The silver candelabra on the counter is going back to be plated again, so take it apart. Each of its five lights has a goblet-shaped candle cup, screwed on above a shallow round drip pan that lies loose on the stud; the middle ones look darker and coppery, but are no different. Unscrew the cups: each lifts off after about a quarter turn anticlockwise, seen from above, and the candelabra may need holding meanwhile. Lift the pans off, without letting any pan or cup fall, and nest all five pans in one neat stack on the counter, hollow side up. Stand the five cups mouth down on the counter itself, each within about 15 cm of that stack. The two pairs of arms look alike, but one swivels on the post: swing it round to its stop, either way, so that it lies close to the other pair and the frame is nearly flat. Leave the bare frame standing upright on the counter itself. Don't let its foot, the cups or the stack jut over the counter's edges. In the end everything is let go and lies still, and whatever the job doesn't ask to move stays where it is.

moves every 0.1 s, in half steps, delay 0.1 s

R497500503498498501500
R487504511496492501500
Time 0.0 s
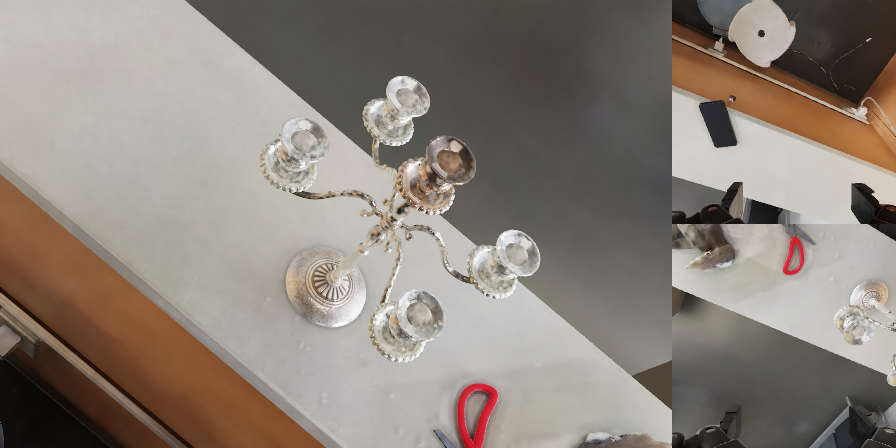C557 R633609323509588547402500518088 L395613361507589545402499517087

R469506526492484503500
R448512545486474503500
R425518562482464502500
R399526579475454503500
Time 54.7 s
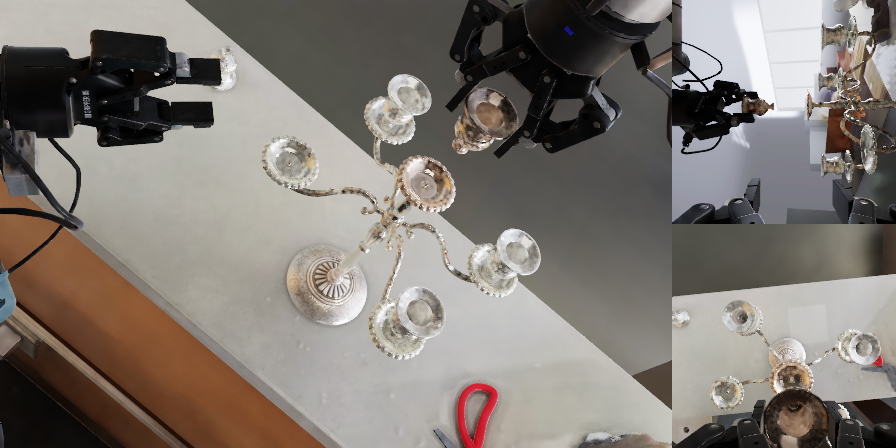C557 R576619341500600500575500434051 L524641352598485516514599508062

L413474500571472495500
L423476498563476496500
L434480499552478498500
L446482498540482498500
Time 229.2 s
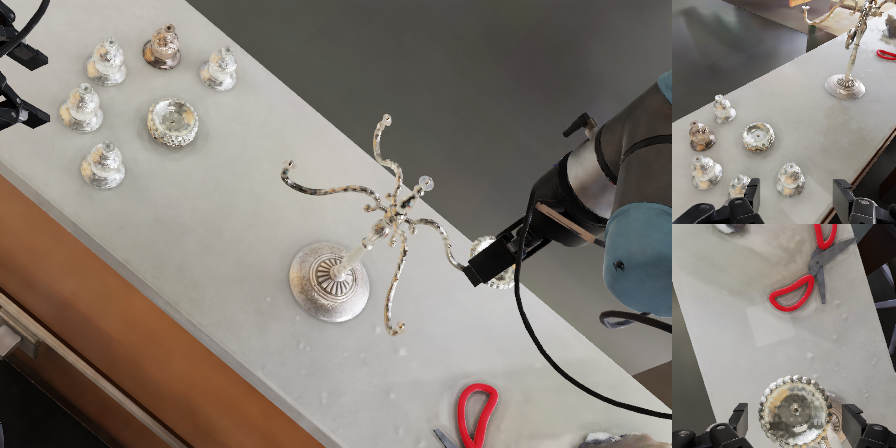C557 R606665334500600500421500439078 L488674364569571513519500402062

R499510498500502500460
R499508498500502500460
R500504500500502500460
R500504500
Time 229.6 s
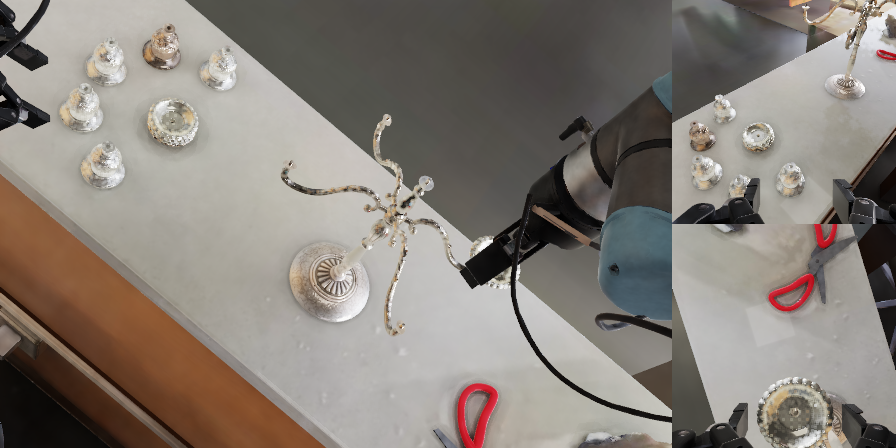C557 R606666334500600500420500439074 L488674364569571513519500402062

R500502500500500500460
R499502498500500500460
R499502498500500500460
R499502498500500500460
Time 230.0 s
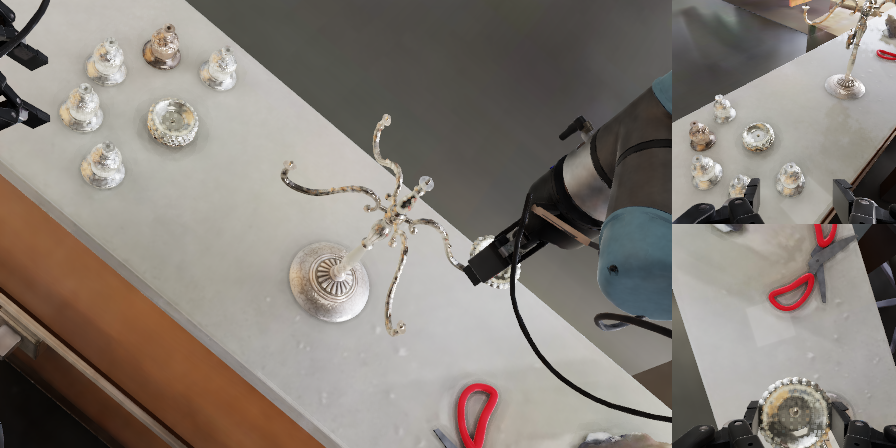C557 R606666334500600500420500440061 L488674364569571513519500402062

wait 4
R499492498
R499484498
R499474498
R500466500
R500470500
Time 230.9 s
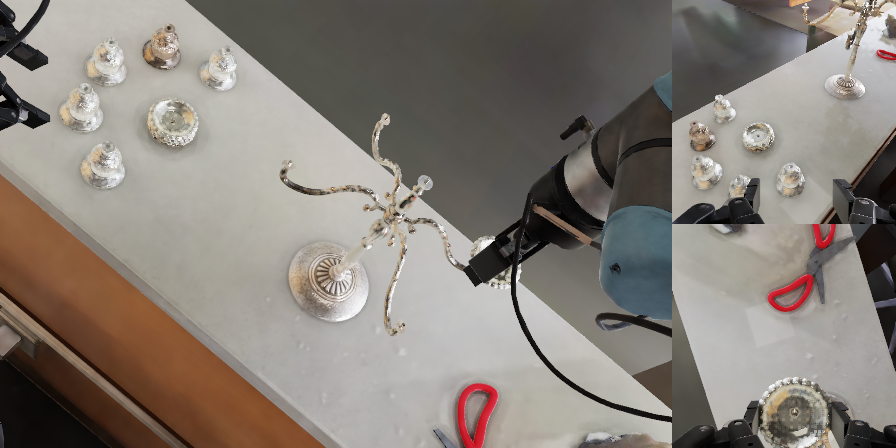C557 R606665334500600500420500440061 L488674364569571513519500402062

R500478500
R500486500
R500492500
R500496500
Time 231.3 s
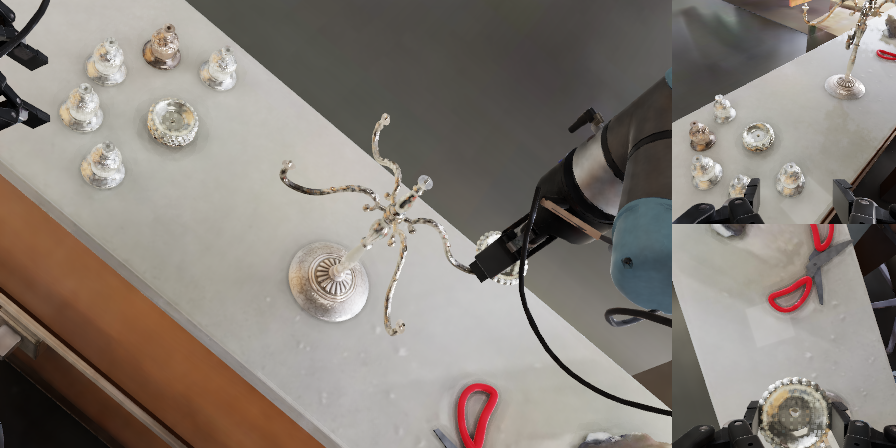C557 R606662334500600500420500440061 L488674364569571513519500402062

R500498500
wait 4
R496496512
R480480539
R457458580
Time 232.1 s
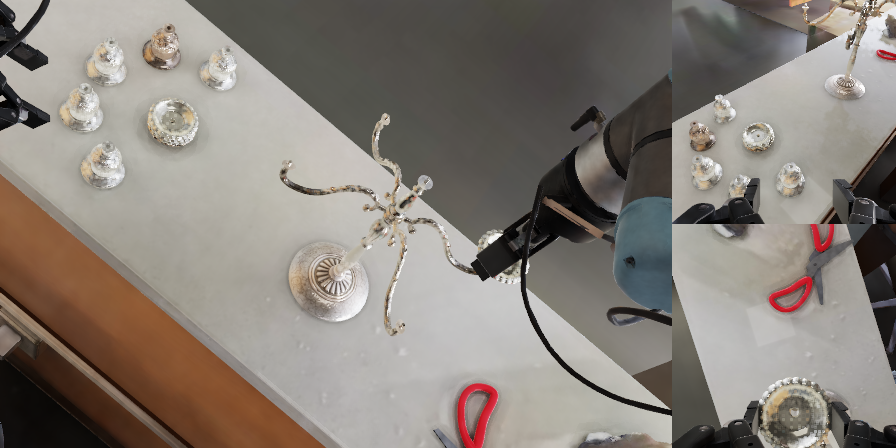C557 R606661334500600500420500440061 L488674364569571513519500402062

R424436624
R388420660
R352416684
R375436646
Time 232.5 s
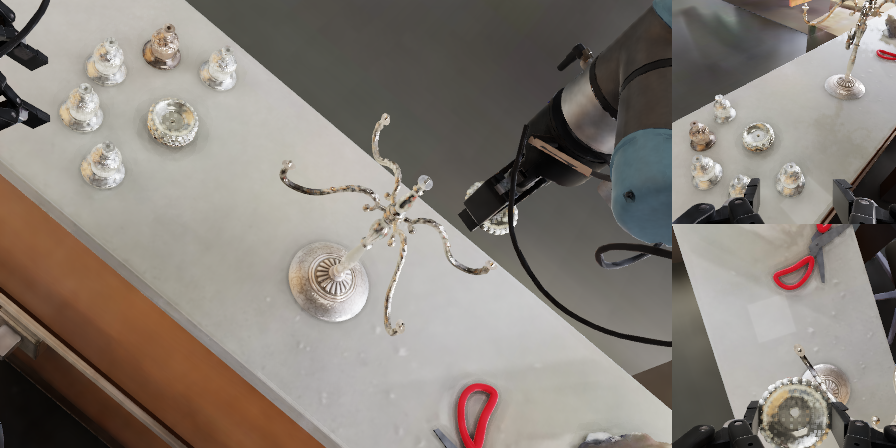C557 R598654347500600500420500440061 L488674364569571513519500402062

R355442645
R346452631
R343460619
R365470596
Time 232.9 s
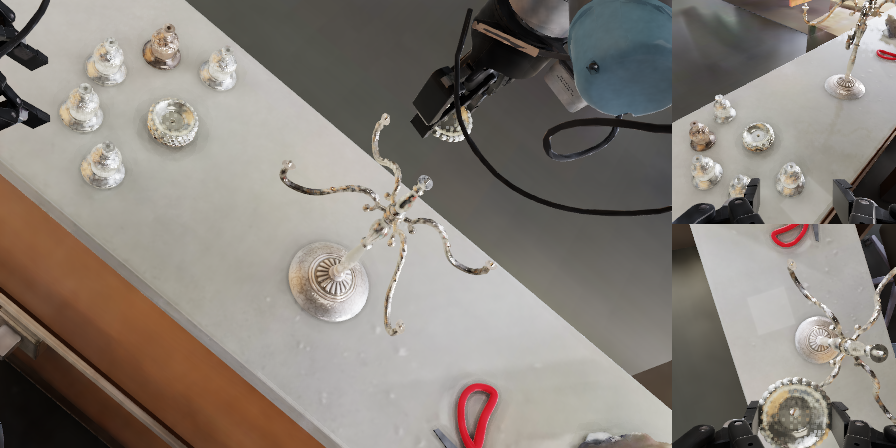C557 R581646365500600501420500440061 L488674364569571513519500402062

R404482563
R441490537
R469496520
R486498509
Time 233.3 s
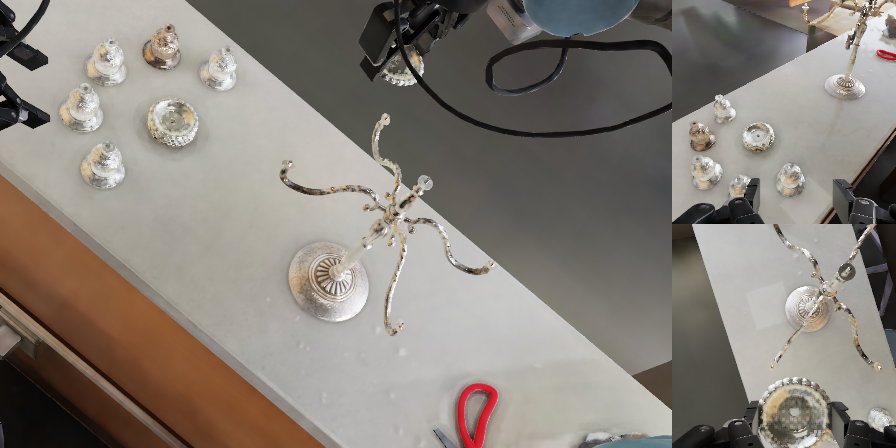C557 R568643375500600501420500440061 L488674364569571513519500402062

R493500505
hold
hold
hold
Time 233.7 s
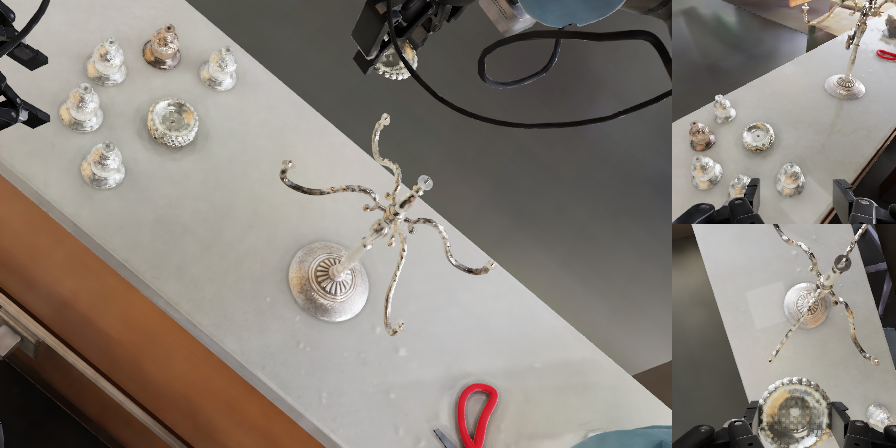C557 R566643376500600500420500440061 L488674364569571513519500402062

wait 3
R485524512
R439588544
R374678574
R382668567
R330738571
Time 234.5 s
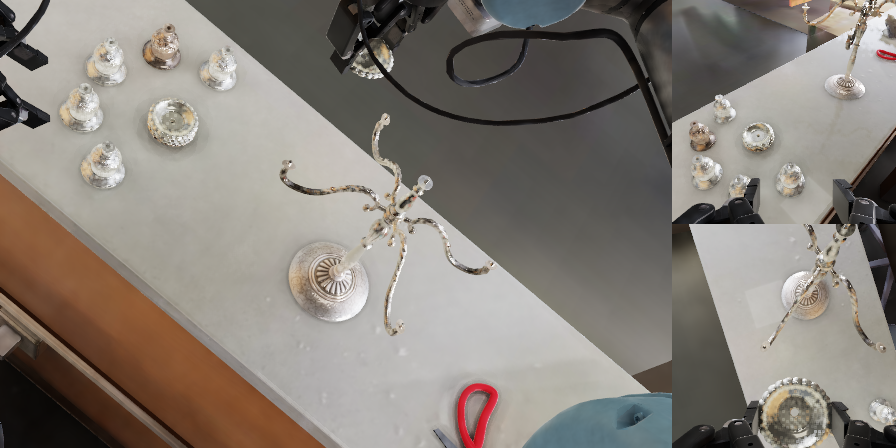C557 R560652380500600500420500440061 L488674364569571513519500402062

R367686549
R331738538
R370684522
R352710509
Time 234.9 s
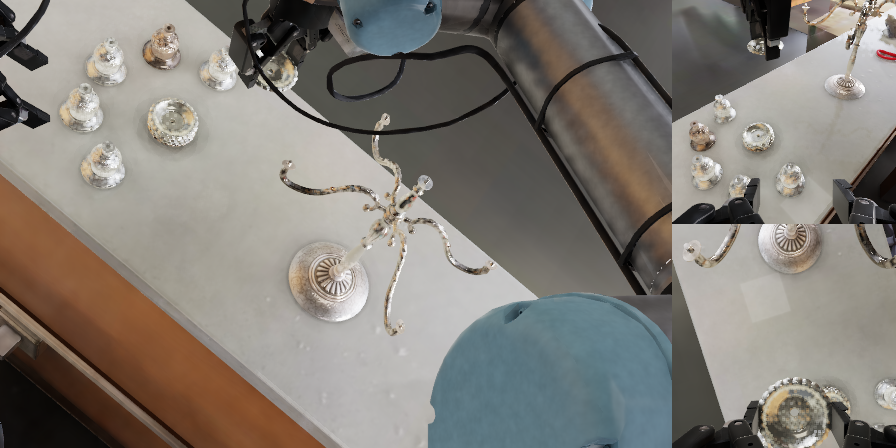C557 R542677387500600500420500440061 L488674364569571513519500402062

R372684498
R404640495
R438592493
R466552493
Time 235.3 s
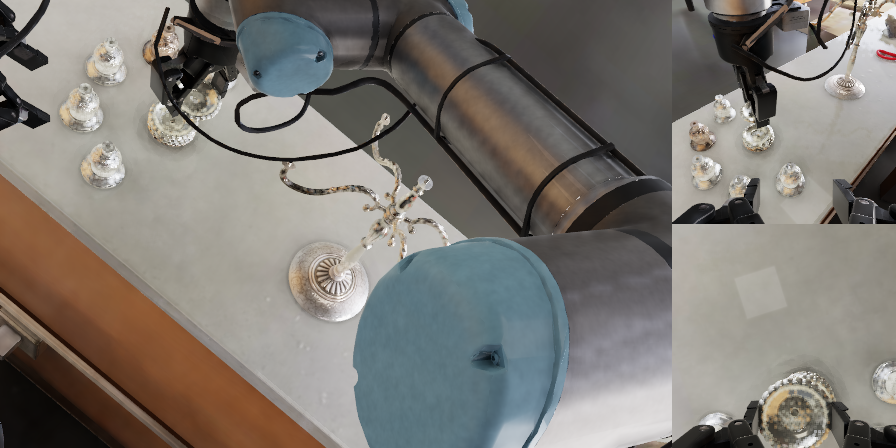C557 R527699388500600500420500440061 L488674364569571513519500402062

R483526495
R493512498
hold
R504494501
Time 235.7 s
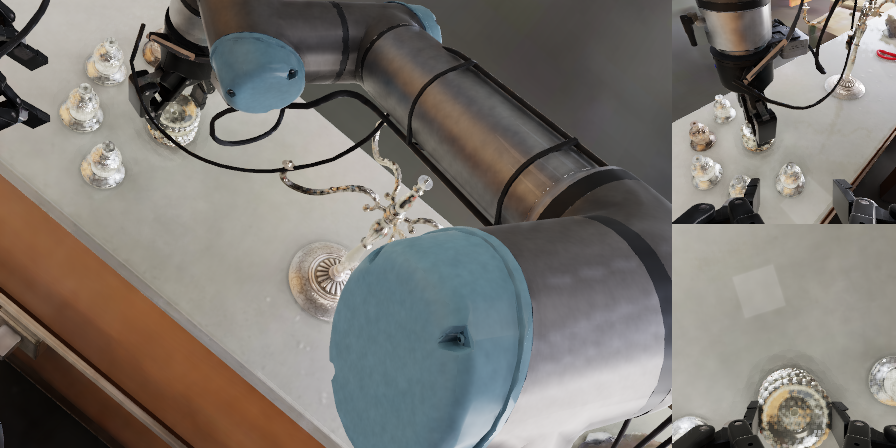C557 R523705388500600500420500440061 L488674364569571513519500402062

R507490502
R507490502
R506490500
R505490502
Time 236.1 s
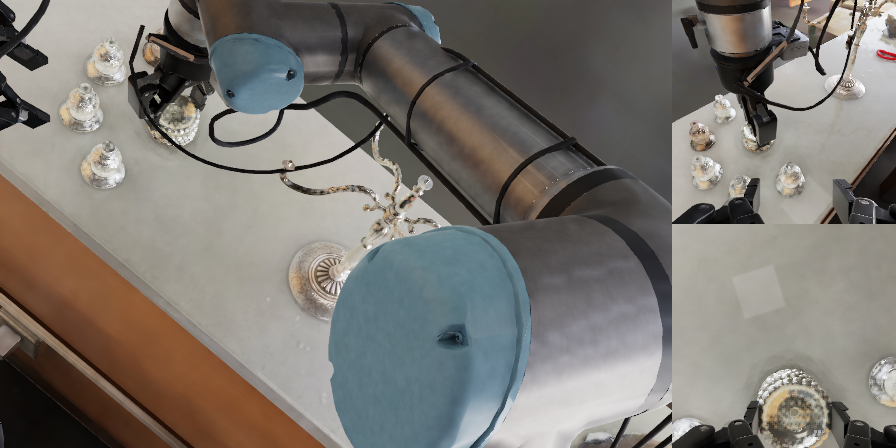C557 R523705387500600500420500440061 L488674364569571513519500402062

R503492501
hold
hold
hold
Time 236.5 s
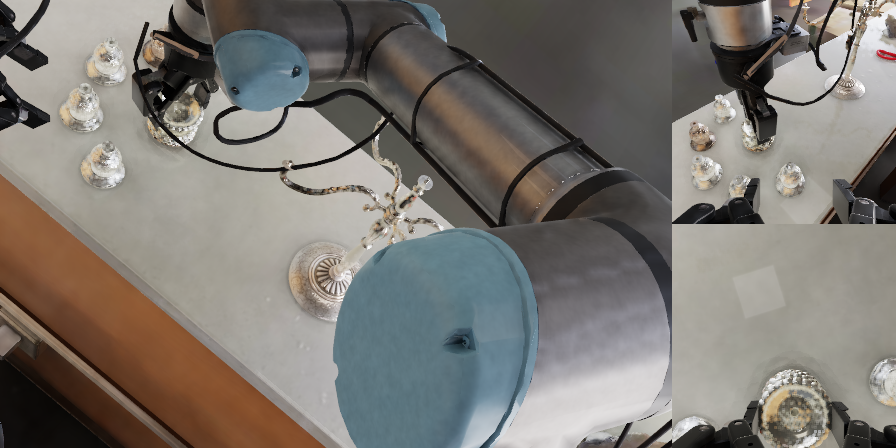C557 R524703388500600500420500440061 L488674364569571513519500402062

hold
R498502501
R498508501
R498512501
R498516501
R497520499
R499522498
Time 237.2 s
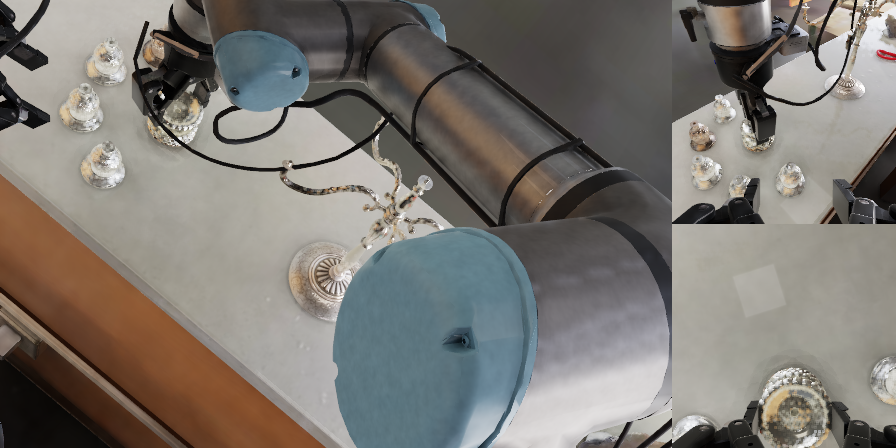C557 R524704388500600501420500440061 L488674364569571513519500402062

R499522496
R499520496
R499516496
R499512498497500499518
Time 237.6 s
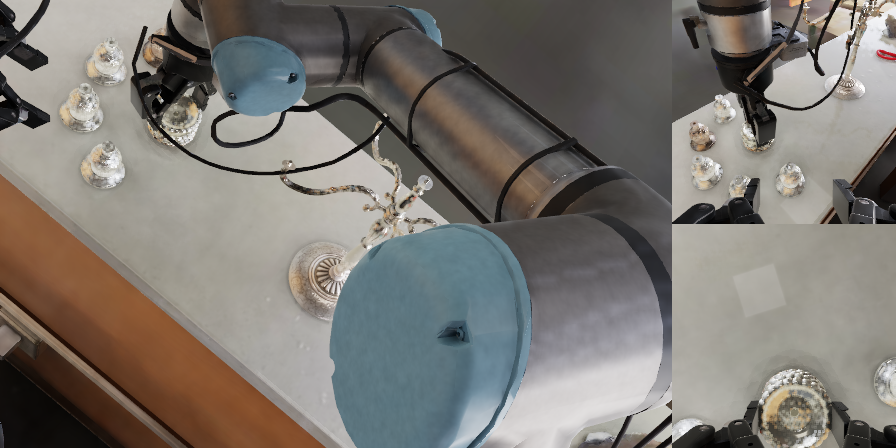C557 R524706388500600501420500440061 L488674364569571513519500402062

R499508498497500499518
R499506498497500499518
R500502500500500500518
R500490500500500500518
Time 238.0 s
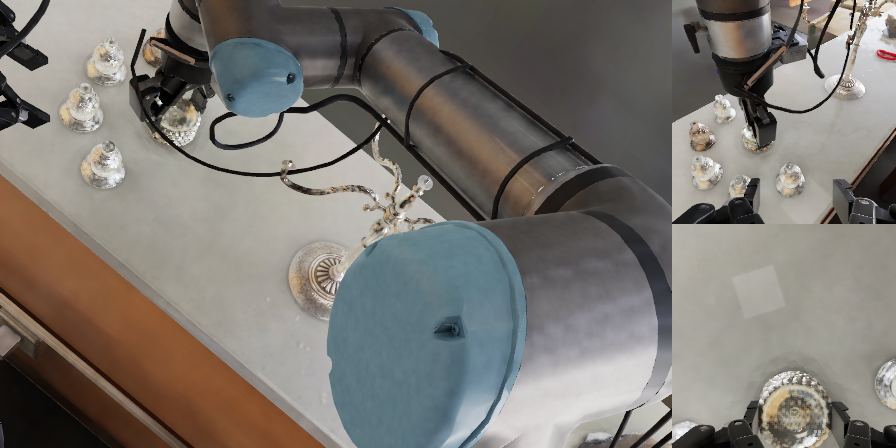C557 R524707388500600500420500440068 L488674364569571513519500402062

R500478500
R500478500
R500478500
R501484502
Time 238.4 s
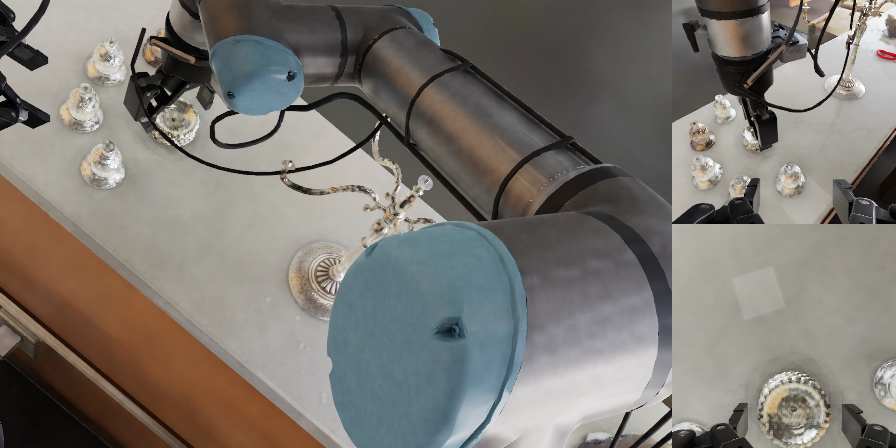C557 R524706387500600499420500440078 L488674364569571513519500402062

R501488502
R501492502
R501492502
R501494502
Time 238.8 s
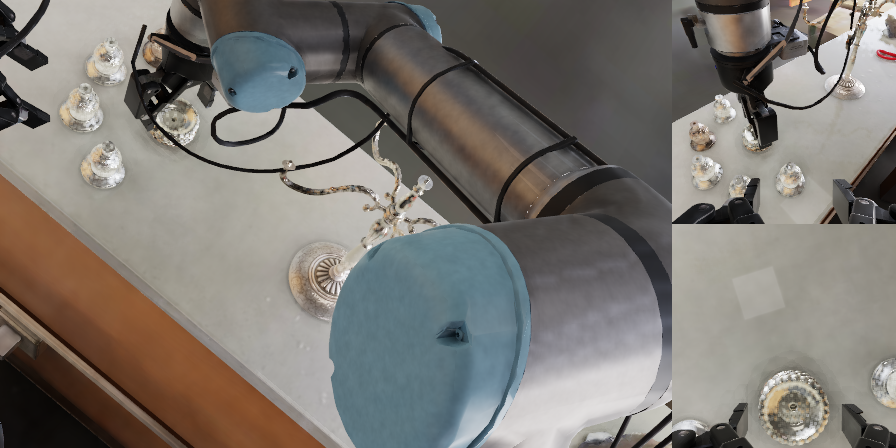C557 R524705387500600499420500440078 L488674364569571513519500402062

R500494500
hold
hold
hold
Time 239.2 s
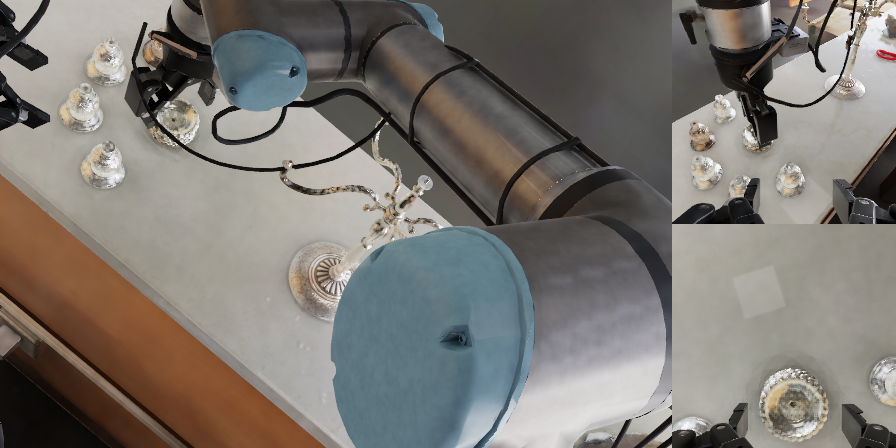C557 R524704388500600500420500440078 L488674364569571513519500402062

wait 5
R505492496500496500500
R517466487500490500500
R532426471500478500500
R552382451500466500500
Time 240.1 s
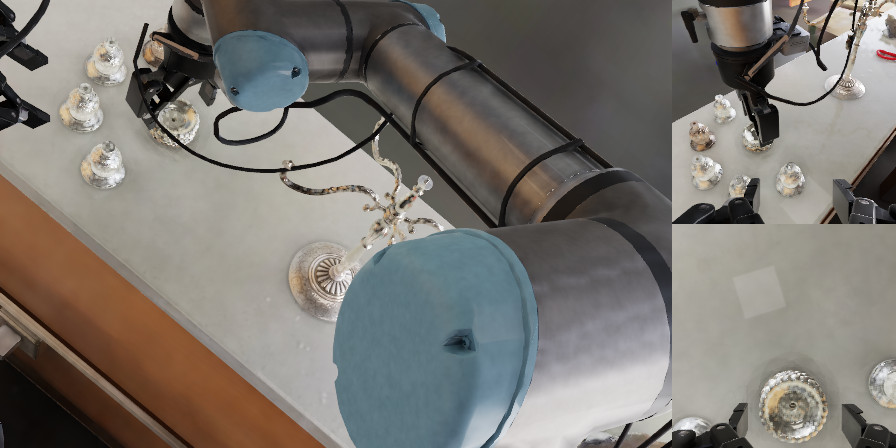C557 R524703387500600500421500438078 L488674364569571513519500402062

R571344427500454500500
R586320404500444500500
R596308384500436500500
R601308367500432500500
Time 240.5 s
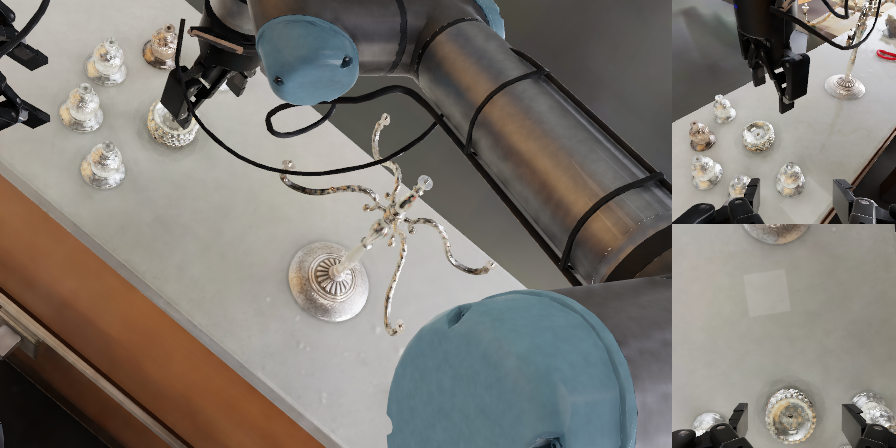C557 R533683378500600500436500423078 L488674364569571513519500402062

R597322358500434500500
R588344361500438500500
R574374375500448500500
R554408404500460500500
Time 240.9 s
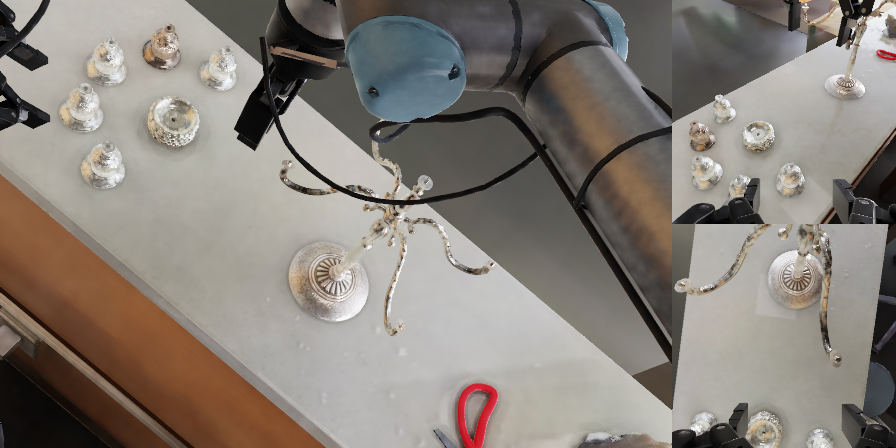C557 R545662361500600500459500409078 L488674364569571513519500402062

R535442434500474500500
R520466461500484500500
R510482479500492500500
R505492492
